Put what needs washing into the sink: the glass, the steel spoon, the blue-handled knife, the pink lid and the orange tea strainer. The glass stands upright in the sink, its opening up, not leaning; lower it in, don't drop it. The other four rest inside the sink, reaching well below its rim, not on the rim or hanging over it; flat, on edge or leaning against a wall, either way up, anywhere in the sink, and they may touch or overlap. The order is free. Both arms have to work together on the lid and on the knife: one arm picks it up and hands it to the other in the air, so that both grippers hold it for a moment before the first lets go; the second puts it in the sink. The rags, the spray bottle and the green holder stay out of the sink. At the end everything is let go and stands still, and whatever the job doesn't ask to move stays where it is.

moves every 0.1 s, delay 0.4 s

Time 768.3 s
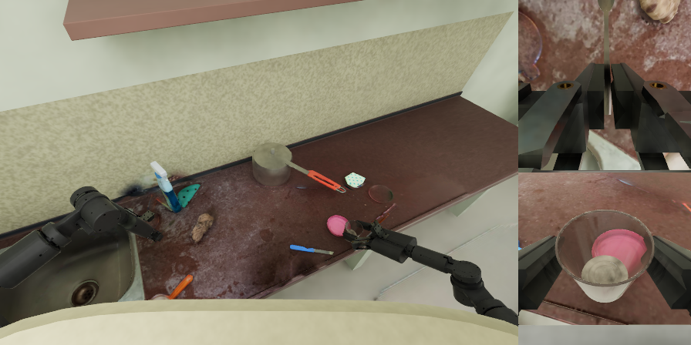C548 R583703363447555565578500563063e629631241 L407699352511597524589501454006e366621269 E500548

L446528492502485501500
L452540492501487501500
L463549494501490500500
L473555495501492500500
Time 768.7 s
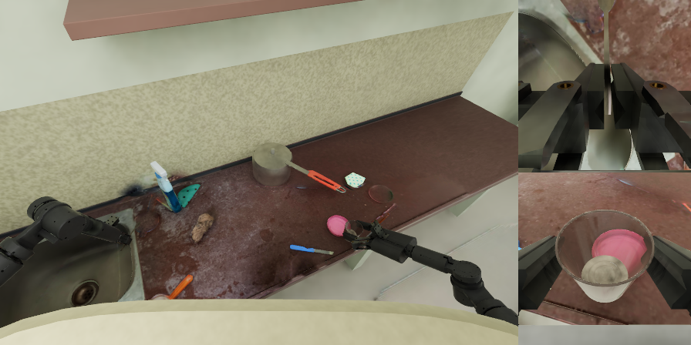C548 R583703363447555565578500563063e629631241 L380701348503596527598503479006e358622258 E500548

L483559497501495500500
L489561499501497500500
L495559499
L500556501
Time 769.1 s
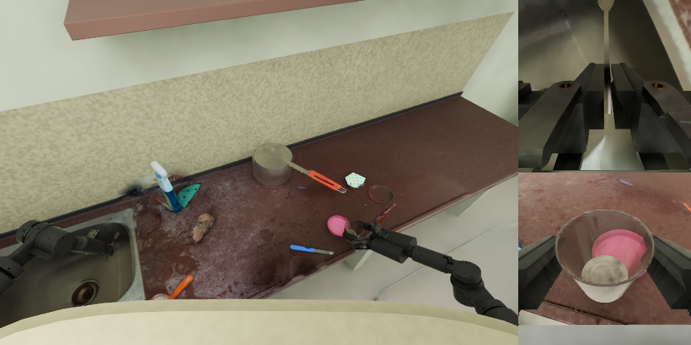C548 R583703363447555565578500563063e629631241 L360720345497596529600504498006e358623252 E500548

L501545502
L501535502
L501524503500499499519
L502514505501499499519
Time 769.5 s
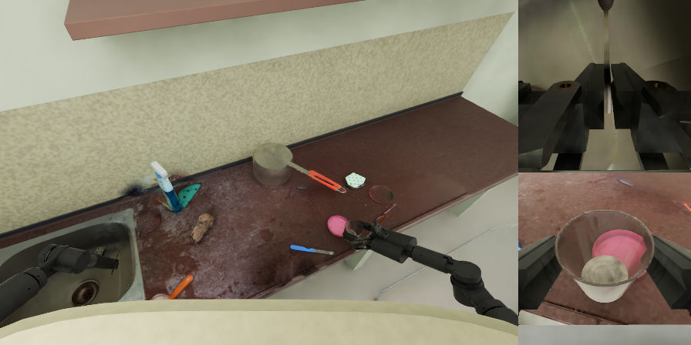C548 R583703363447555565578500563063e630631241 L355746343495595529600504503006e367626258 E500548

R501503500 L500510502501500500515
R501502500 L500504500
hold
hold
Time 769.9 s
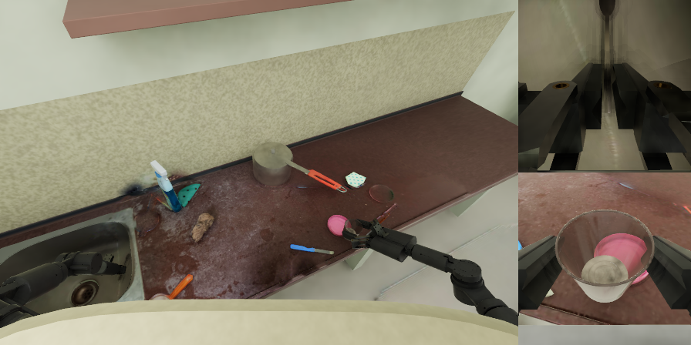C548 R580706369447554565578501563063e629636246 L354764349496595530600503503014e374628278 E500548

hold
R488501497499498499500 L501489497
R476501494499497498500 L501477493
R459500490499494497500 L499461489497502500500
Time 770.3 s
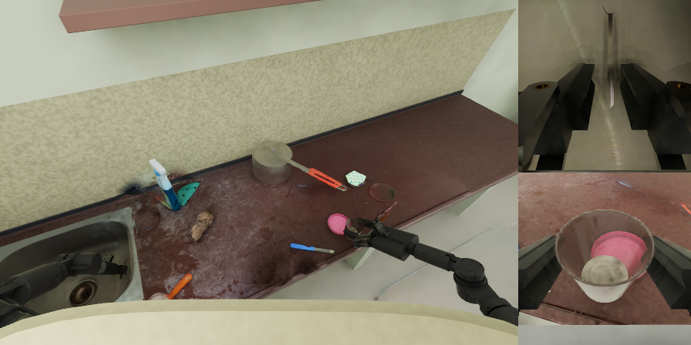C548 R581704369447554565578500563063e630635245 L354764348496595530600504503022e373629276 E500548

R444501487498491497500 L501447490494502497500
R438501486499490496500 L506440494493503495500
R436500486499490496500 L512439495492504494500
R435499486499489496500 L524442497492505494500
R436499486499489496500 L534445496492505495500
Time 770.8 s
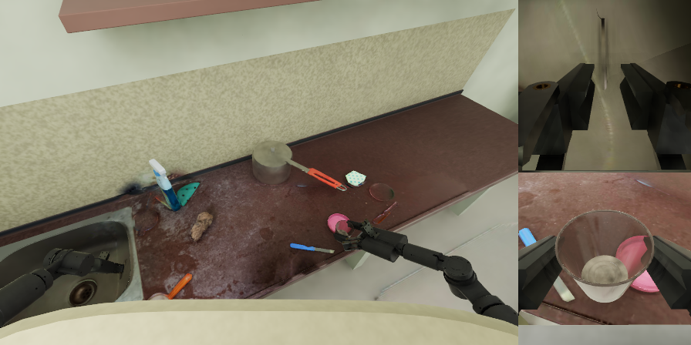C548 R567705365445558560574500568063e629635247 L355750346498596527600502502022e365631263 E500548

R435499486499489497500e465508514 L544451497494504495500
R434499486499489498500e461507515 L549457497495504495500
R434499485499489499500 L554465496495504496500
R434499485499489499500 L559470496496504496500
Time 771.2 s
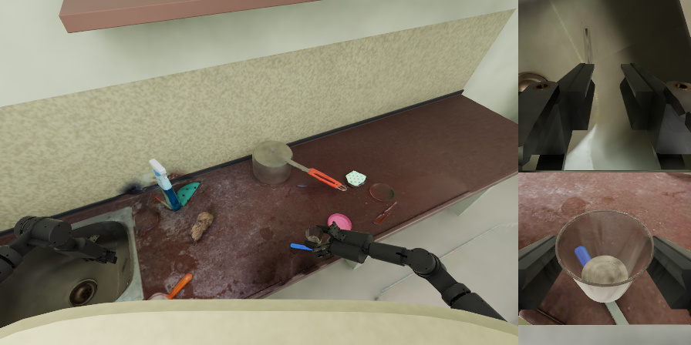C548 R540705358440562550562498578063e621637253 L363724344507599516600493496022e355625262 E500548

R434499486499490499500 L561474497497504496500
R434498486500489499500 L562478497497504497500
R434498485500489500500 L564480496497504497500e534508521
R435499485500489500500 L564480497497504497500e537507521
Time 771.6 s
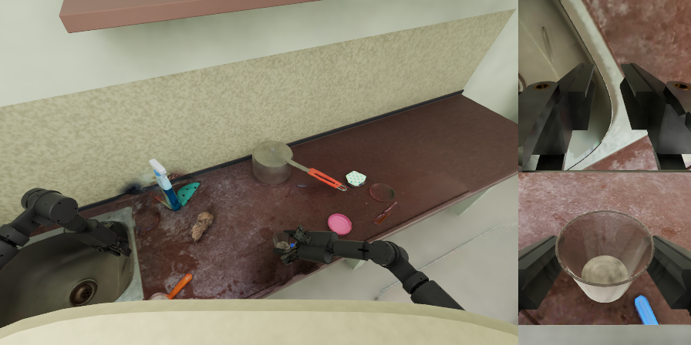C548 R511705352434565538548498588063e606639260 L385706343514599507599486492022e357624268 E500548

R437498486500490501500 L564481496497504497500
R439498487499491501500 L565482496498504497500
R454498490499493501500 L563485497499503498500
R469497494500495501500 L561488497499503498500
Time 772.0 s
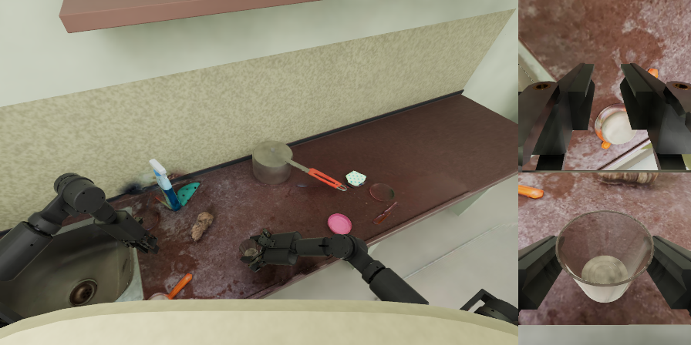C548 R483705345430566526533498594063e588636268 L413697341520598501597480488022e369627277 E500548

R485497498 L545493497499503498500
R496499500 L530497498
L514499500
L504500500
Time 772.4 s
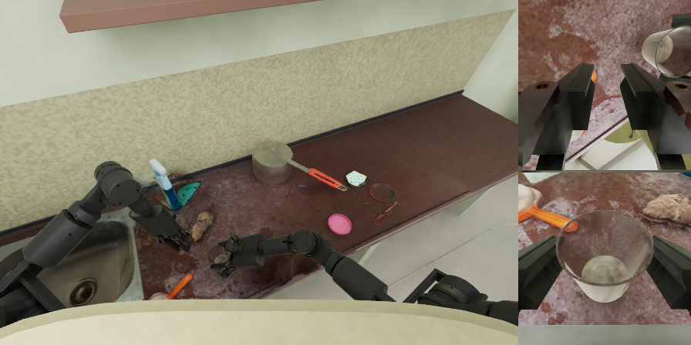C548 R460705339426566516520499598063e571629275 L441689339524597497596476483022e384627285 E500548

hold
hold
hold
L500511502
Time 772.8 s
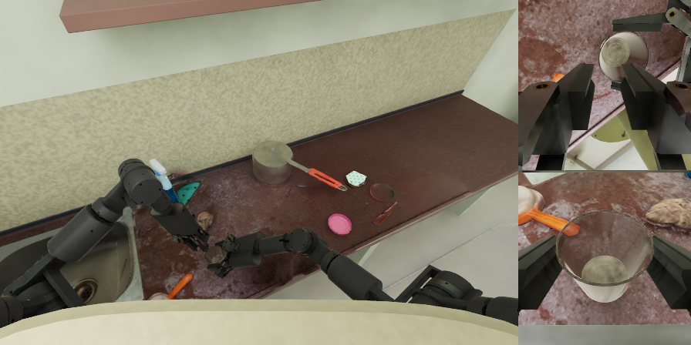C548 R458705339426566515519499598063e569627276 L452688339525597496595474481022e393627288 E500548

L501521503
L503528502
L504531501
L505527500500501500494
L506522499500501500494
L503511499500500500489
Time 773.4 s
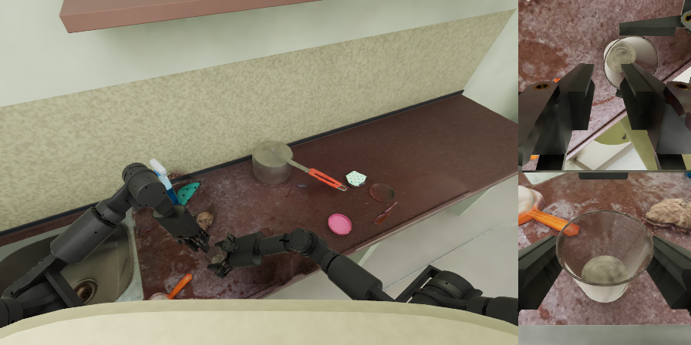C548 R458705339426566515519499598063e569627276 L452694340525597497595475482022e393628287 E500548

L501502500500500500491
L500501500500500500493
L500501500500500500495
hold
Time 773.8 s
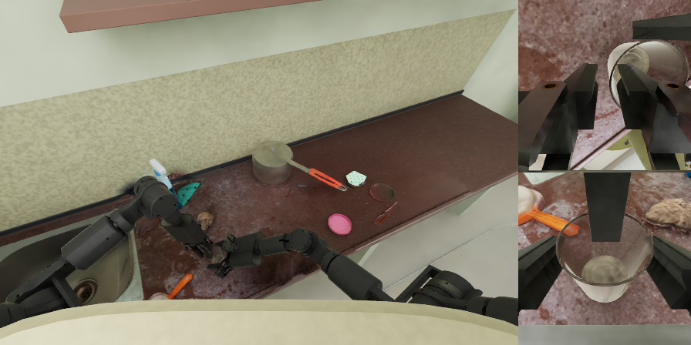C548 R458705339426566515519499598063e569627276 L454704340525597496595475482015e394629285 E500548

hold
R500500500500500500515
R500500500500500500515 L499500500501501500505
R508493498500500500512 L488499498
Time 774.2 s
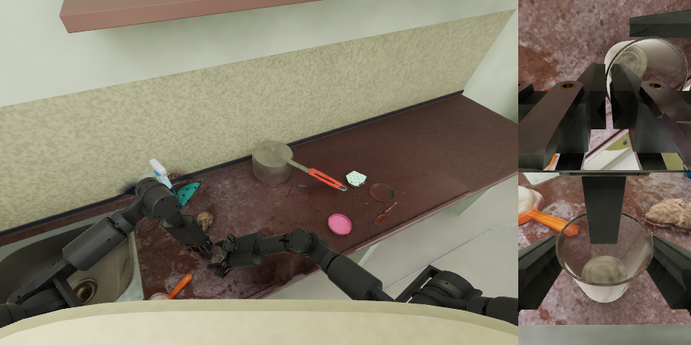C548 R458705339426566515519499598063e568627276 L455704339525597496595474482004e395629285 E500548

R517486496500500500505 L476498497500499501500
R528479494 L457497495
R535472492 L443495493500500502500
R540480500500500496495 L435496492
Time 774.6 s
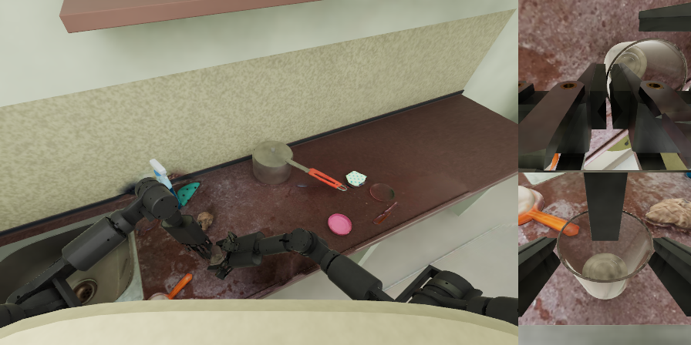C548 R458704339426565515519499598074e570628276 L453704340525597497595475481003e393629284 E500548

R541490506499500493495 L434496491500499502500
R549493514499499490495 L433497491
R559495520498499487490 L434498491500499502500
R563497522498500486490 L433499491500499503500
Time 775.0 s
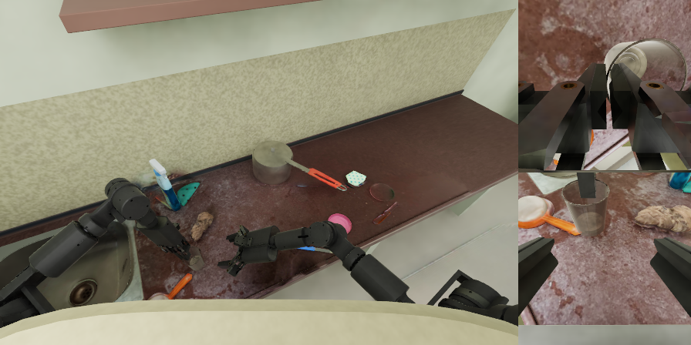C548 R470693337426565516520499598075e583632274 L433702337523597497595477481003e380629280 E500548

R563498522498500486490 L433500491
R563502521497500485490 L434504491500499502500e473490481
R563505522498500485490 L435507492e477490482
R562507522498500486490 L439520492500499502500
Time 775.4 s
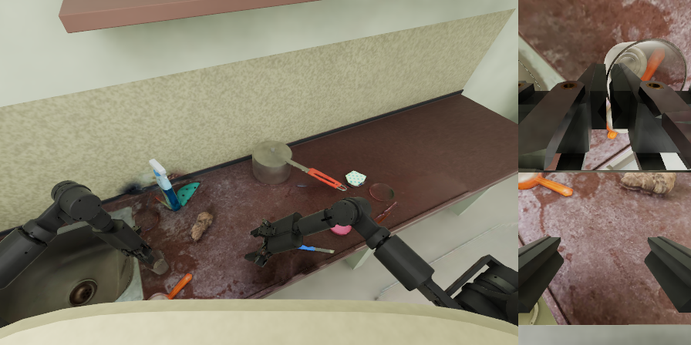C548 R492690343438577512518499598064e595630281 L404701333520598497596480481003e363626271 E500548

R562509522497500486490 L442530492500499503500
R562510522497500486490 L454543493500499503500
R562511521497500486490 L465554495500499503500
R562512521497500486492 L477560497
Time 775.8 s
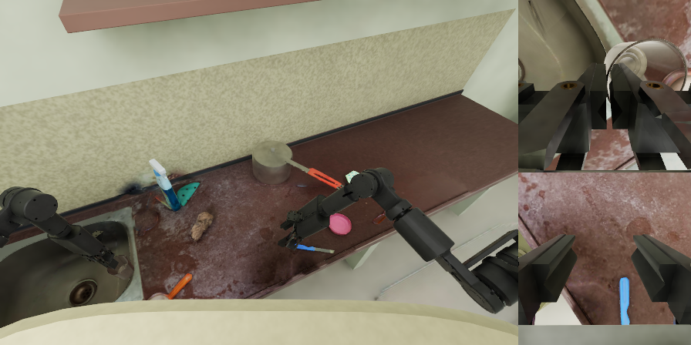C548 R519691352456589509518499598048e603622291 L376703330517599498597483481003e351622264 E500548

R561512521498500486493 L489564499500499502500
R558511520498500487500 L496559501
R556511519497500487500 L500552501
R540508514498500490500 L501538502
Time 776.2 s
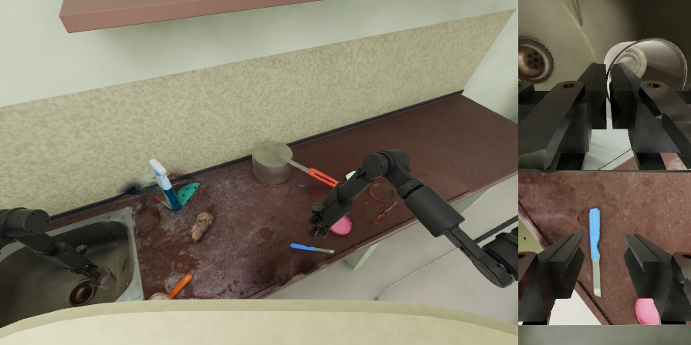C548 R546696362476597505518499598033e606614299 L357724327513599498597487481003e350622262 E500548

R525505510499500494500 L502525503
R512503505 L502517502
R503500501 L502511503
L501506501
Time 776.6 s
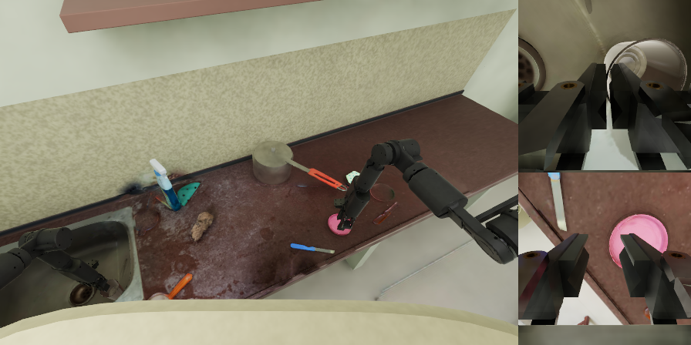C548 R573701370496600501517499598028e605606305 L355748326511599497598488482003e359625270 E500548

L501501501
hold
hold
hold
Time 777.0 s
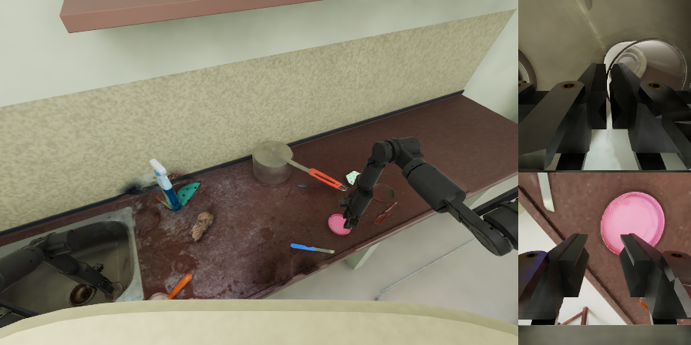C548 R577702371500600500517500599028e603603307 L355755326511599497598488482003e365624278 E500548

hold
L500501500500500501522
L500500500500500501522
L500500500500500500517
hold
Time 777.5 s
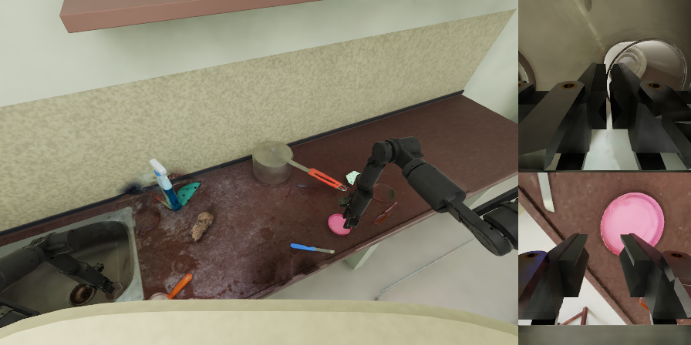C548 R577702371500600500517500599028e603603307 L355755327511599498598488482003e365623278 E500548

hold
hold
hold
L499490500
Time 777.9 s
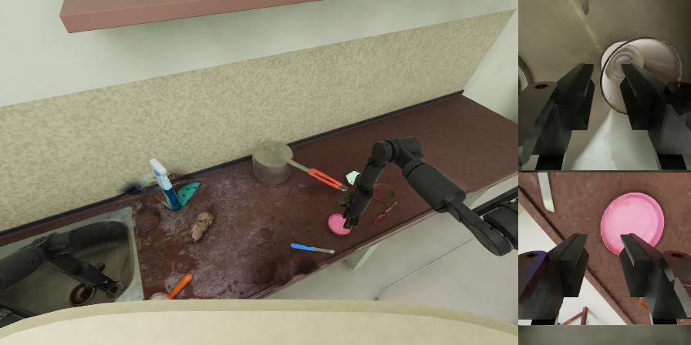C548 R577702371500600500517500599028e603603307 L356755327511599498598489482023e364624277 E500548

L497479500
L502465498500502500507
L507454496500503501507
L518450496500507502515
L527449495501510502512
L537455494501510502514
